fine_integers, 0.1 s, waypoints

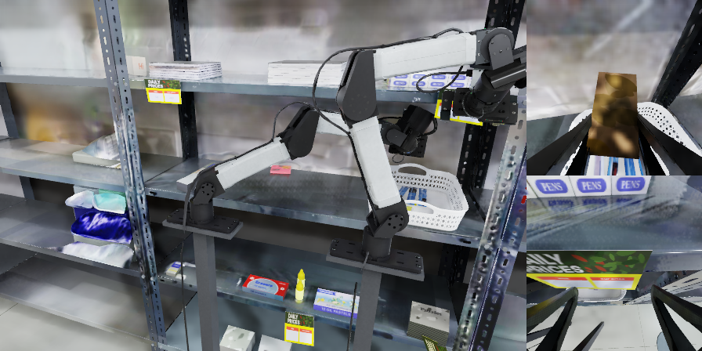R 195 -399 319, 83 1 -55, 1 -100 0, 98. L 449 -289 177, 95 -10 -28, -11 -99 -1, 53. Camera -729 -228 473, 88 33 -35, 36 -93 1
19458,-39861,31931,-27658,-150,-14801,9820,44852,-28854,17713,24677,-1511,18458,5267

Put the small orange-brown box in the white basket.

19461,-39858,31943,-27653,-148,-14808,9820,43264,-33105,9018,24635,-6004,15430,1240
